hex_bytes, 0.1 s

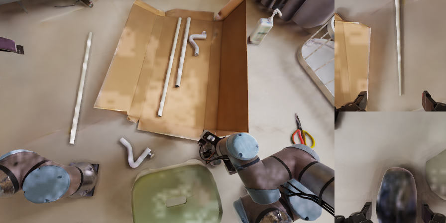R 204 731 66, -1 100 4, -96 0 -29, 80. L -473 326 316, 1 86 50, -100 -1 3, 88. Camera 756, -2 94 35, 100 2 0

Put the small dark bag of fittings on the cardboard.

8018008098008008008A5800800800800800800000
